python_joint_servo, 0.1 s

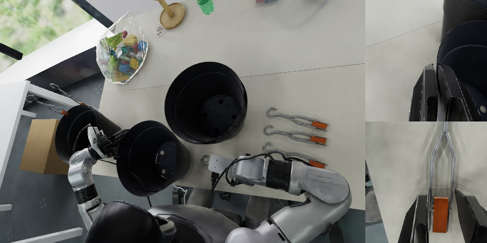R joints -68 -56 67 -41 84 72 -10, 166 -56 19, 5 31 -95, 99 -12 1, 23. L joints 17 65 49 -4 -49 40 -71, 240 288 174, 68 -63 -38, -61 -77 18, 3. Camera 155 -204 718, 20 46 -87, 13 -89 -44
right.servo_j([-1.194, -0.973, 1.169, -0.715, 1.467, 1.260, -0.175])
right.gripper.move(0.023)
left.servo_j([0.298, 1.137, 0.853, -0.066, -0.848, 0.707, -1.237])
left.gripper.move(0.003)

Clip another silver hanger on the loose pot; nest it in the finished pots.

right.servo_j([-1.149, -1.199, 1.073, -0.814, 1.271, 1.060, 0.176])
right.gripper.move(0.000)
left.gripper.move(0.000)
